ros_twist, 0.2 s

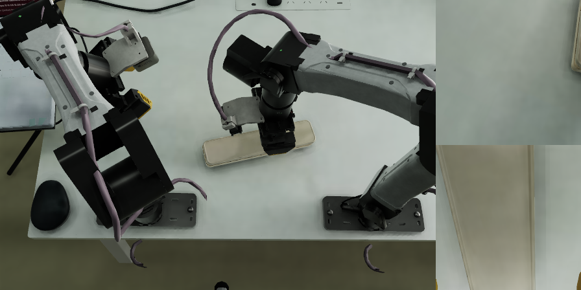R 156 -15 79, -1 -1 -100, 98 18 -1, 75. L 191 237 180, 25 -56 -79, -90 -43 1, 79. Camera -186 87 851, 36 0 -93, 2 -100 1

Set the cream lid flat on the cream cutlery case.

right_twist: {linear: {x: 0.055, y: -0.124, z: 0.121}, angular: {x: 0.22, y: 0.00, z: -0.25}}
right_gripper: {position: 0.075}
left_twist: {linear: {x: 0.000, y: 0.000, z: 0.000}, angular: {x: 0.00, y: 0.00, z: 0.00}}
left_gripper: {position: 0.080}
